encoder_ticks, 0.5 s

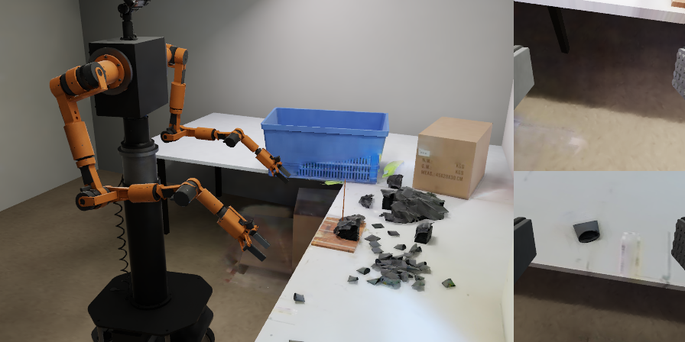R joints 111 -77 -87 -78 18 52 -9, 610 -390 181, 74 2 -67, 2 -100 0, 73. L joints -81 -89 103 -101 16 45 -21, 561 402 138, 75 2 -66, 3 -100 0, 73. Torso joints 112. Base. Camera 884 -1792 987, -20 92 -34, 98 21 0
3308,1177,1057,1159,2255,2643,1950,73,1131,1034,3217,901,2236,2558,1814,73,112,0,0,2048

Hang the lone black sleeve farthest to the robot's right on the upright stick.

3308,1177,1057,1159,2255,2643,1950,73,1131,1034,3217,900,2236,2558,1814,73,112,25,-1,2061
